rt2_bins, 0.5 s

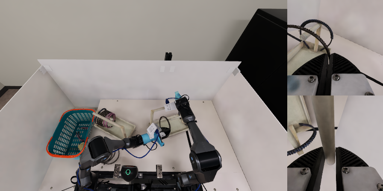R 429 -295 241, 57 -25 -78, 82 28 50, 17. L 266 -210 146, 36 -92 -13, -88 -38 27, 2. Camera -61 -38 923, 64 0 -77, 1 -100 1

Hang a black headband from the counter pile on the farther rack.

0 128 128 128 128 128 128 255 134 123 112 127 112 124 255
